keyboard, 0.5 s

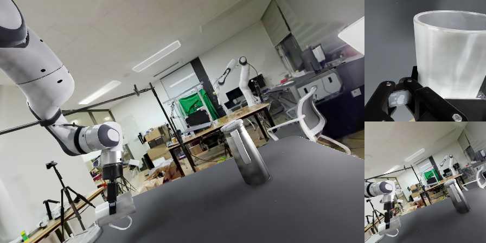R -380 189 542, -26 91 -31, 46 -17 -87, 77. Camera 328, 0 0 100, 90 44 0

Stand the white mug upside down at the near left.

> a87 r4 s48 k15 q1 j33 x40
